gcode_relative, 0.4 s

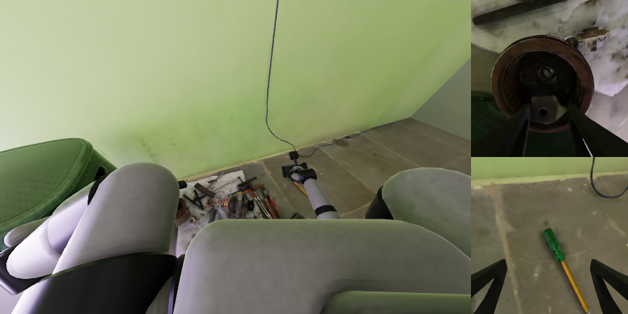R 581 -283 186, 73 -13 -68, 3 -98 22, 89. L 371 401 146, -9 -6 -99, -75 -65 11, 39. Base. Camera 61 61 816, 70 0 -71, 0 -100 0

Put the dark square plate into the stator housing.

T2 G91 G1 X2.6 Y6.3 Z-25.4 A-0.3 B0.4 C0.8 S33.8
